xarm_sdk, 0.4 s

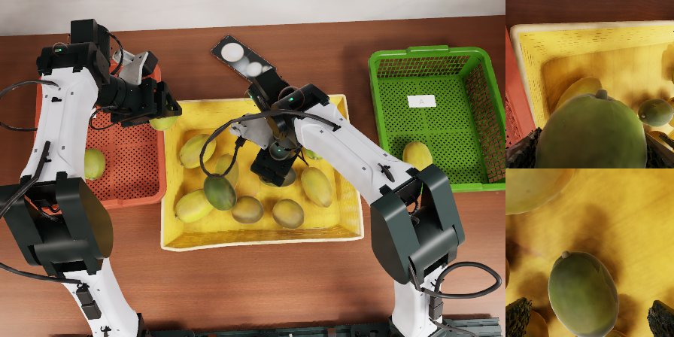R 352 -23 88, 2 15 -99, 86 -50 -5, 78. L 436 191 162, 13 -50 -85, -8 -86 50, 57. Camera 41 24 898, 35 0 -94, -4 -100 -1
right.set_servo_cartesian([352.1, -23.2, 87.7, -176.9, -8.0, 59.6])
right.set_gripper_position(742)
left.set_servo_cartesian([436.1, 190.8, 162.2, 149.8, -8.6, 0.0])
left.set_gripper_position(544)

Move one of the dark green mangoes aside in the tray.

right.set_servo_cartesian([355.0, 9.1, 117.3, -170.6, -6.9, 37.3])
right.set_gripper_position(751)
left.set_servo_cartesian([436.0, 190.3, 162.4, 149.6, -8.6, 0.0])
left.set_gripper_position(495)
